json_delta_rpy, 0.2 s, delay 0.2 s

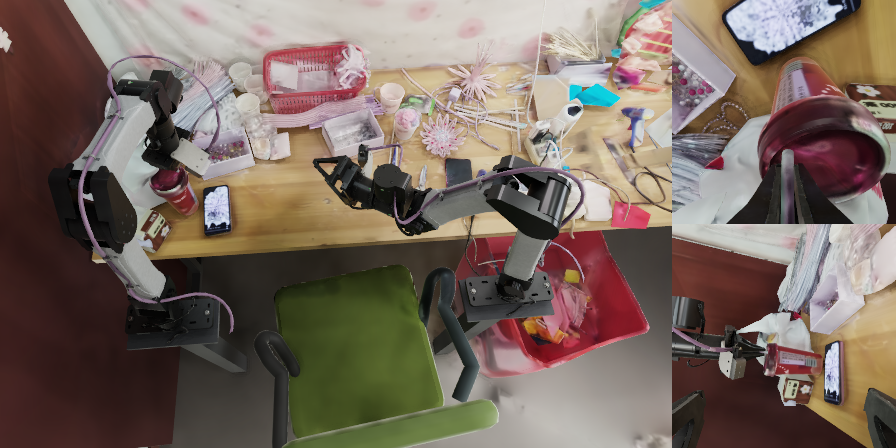R 264 17 203, 60 79 -14, 11 -25 -96, 89. L 324 368 186, 4 14 -99, -91 41 2, 6. Camera -261 26 1040, 42 -3 -91, -8 -100 -1

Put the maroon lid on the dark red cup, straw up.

{"right": {"grip": 1.00}, "left": {"position": {"x": -0.1, "y": 0.4, "z": -2.1}, "rotation": {"roll": 0.2, "pitch": 0.3, "yaw": 0.0}, "grip": 0.00}}
